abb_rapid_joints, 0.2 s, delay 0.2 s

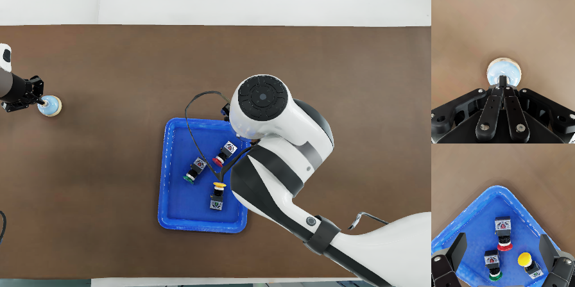R joints -13 27 52 -96 -24 110 93, 556 -79 147, 3 -3 -100, -71 -70 0, 87. L joints -1 27 5 -95 -2 123 -32, 668 517 56, -2 1 -100, 68 -73 -2, 1. Camera 446 5 866, 11 -1 -99, -1 -100 1
T_ROB_R: MoveAbsJ [-13.2,26.9,52.3,-95.6,-23.9,110.1,92.8], vmax, fine, tool0;
T_ROB_R: g_MoveTo 86.8;
T_ROB_L: MoveAbsJ [-0.5,27.3,5.0,-95.0,-2.3,123.1,-32.3], vmax, fine, tool0;
T_ROB_L: g_MoveTo 0.6;

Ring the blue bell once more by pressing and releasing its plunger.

T_ROB_R: MoveAbsJ [-13.1,27.7,52.2,-94.1,-22.0,109.1,90.7], vmax, fine, tool0;
T_ROB_R: g_MoveTo 86.6;
T_ROB_L: MoveAbsJ [-0.6,26.8,4.9,-97.3,-2.6,125.7,-32.4], vmax, fine, tool0;
T_ROB_L: g_MoveTo 0.0;
